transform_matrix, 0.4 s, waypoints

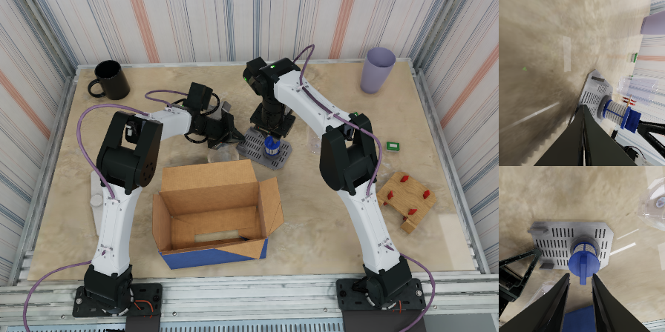R 407 -67 80, 1 1 -100, -49 -87 -1, 29. L 450 14 14, 10 -76 -64, 7 -63 77, 0. Camera -169 -2 936, 50 0 -87, -2 -100 -1
right matrix: 0.870 -0.494 0.009 0.407 -0.494 -0.870 0.009 -0.067 0.003 -0.012 -1.000 0.080; gripper: 0.029
left matrix: 0.993 0.073 0.097 0.450 0.122 -0.635 -0.763 0.014 0.006 0.769 -0.639 0.014; gripper: 0.000

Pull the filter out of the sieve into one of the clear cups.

right matrix: 0.874 -0.486 -0.001 0.408 -0.486 -0.874 0.005 -0.069 -0.003 -0.004 -1.000 0.067; gripper: 0.030
left matrix: 0.992 0.083 0.093 0.449 0.124 -0.641 -0.757 0.015 -0.003 0.763 -0.647 0.008
